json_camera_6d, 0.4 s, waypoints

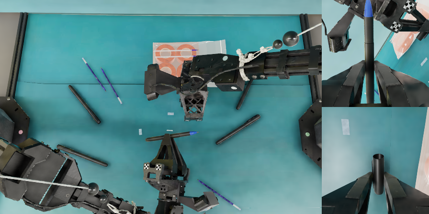R 79 -20 821, -2 29 96, -1 -96 29, 11. L 22 78 706, 10 -97 22, 47 24 85, 8. Camera 801, 0 -30 -95
{"right": {"position": [0.079, -0.020, 0.821], "rotation": [-1.000, 0.008, -0.020, -0.014, -0.958, 0.287], "gripper": 0.011}, "left": {"position": [0.022, 0.078, 0.706], "rotation": [0.875, -0.022, -0.484, 0.475, 0.239, 0.847], "gripper": 0.008}}

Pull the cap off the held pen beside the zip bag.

{"right": {"position": [0.082, -0.019, 0.831], "rotation": [-1.000, 0.004, -0.001, -0.004, -0.957, 0.290], "gripper": 0.026}, "left": {"position": [0.022, 0.078, 0.706], "rotation": [0.875, -0.021, -0.485, 0.475, 0.239, 0.847], "gripper": 0.000}}
